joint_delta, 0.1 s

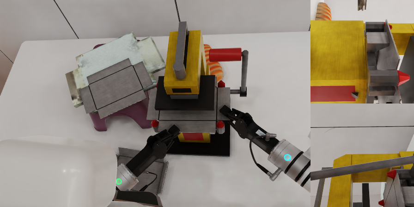R joints 10 90 -150 -43 23 -75 113, 350 -170 179, 64 77 0, 1 0 -100, 4. L joints 14 -121 -33 -75 -10 -35 100, 299 -59 178, 74 -67 1, -1 0 100, 4. Camera -1 -197 859, 46 24 -85, 12 -97 -21

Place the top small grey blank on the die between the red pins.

R494496498504499488501515 L510512505485500503498513
